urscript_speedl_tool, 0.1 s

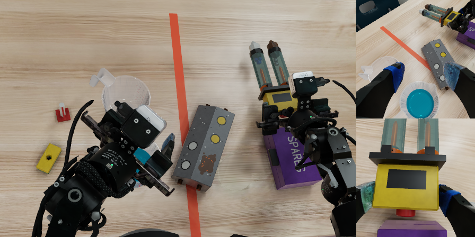R 372 805 395, -6 71 70, 98 -10 18, 66. L 84 633 257, 56 42 71, 77 5 -64, 48. Camera 865, 17 91 39, 98 -18 0

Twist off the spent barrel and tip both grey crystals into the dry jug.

speedl(in_tool([0.045, 0.007, -0.065, 0.07, 0.40, -0.59]), a=5) # right
rq_move(185) # right
speedl(in_tool([0.108, 0.029, 0.089, -0.50, -0.41, 0.21]), a=5) # left
rq_move(128) # left
